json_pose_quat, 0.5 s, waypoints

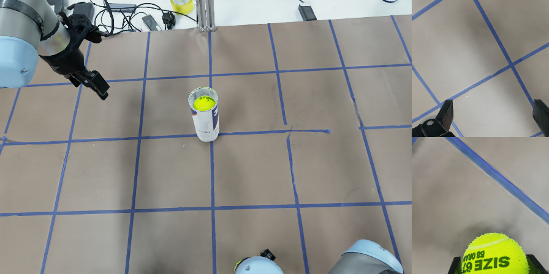R 143 -84 32, 0 0 -100, -65 76 0, 72. L 587 299 233, 0 -1 -100, -49 -87 0, 87. Camera 187 -29 799, 41 5 -91, -2 -100 -6
{"right": {"position": [0.143, -0.084, 0.032], "rotation": [0.000, -0.346, 0.938, 0.000], "gripper": 0.072}, "left": {"position": [0.587, 0.299, 0.233], "rotation": [0.002, 0.967, -0.256, 0.002], "gripper": 0.087}}

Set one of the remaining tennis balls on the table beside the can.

{"right": {"position": [0.142, -0.084, 0.041], "rotation": [-0.003, -0.346, 0.938, -0.002], "gripper": 0.026}, "left": {"position": [0.587, 0.298, 0.233], "rotation": [0.002, 0.967, -0.256, 0.001], "gripper": 0.088}}
